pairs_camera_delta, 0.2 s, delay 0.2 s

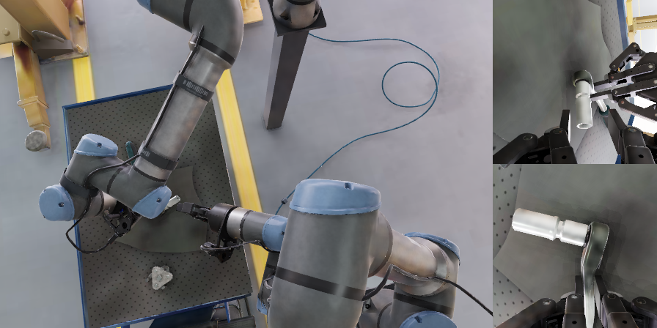R -279 94 979, 37 4 93, -66 71 24, 13. L -165 124 918, -81 -10 58, -52 -36 -78, 37. Camera 995, 0 -23 -97

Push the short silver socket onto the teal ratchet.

R: grip=-13 | L: position x=+16 y=+6 z=-22 rotation rx=+0.0 ry=-0.1 rz=+0.1 grip=-1
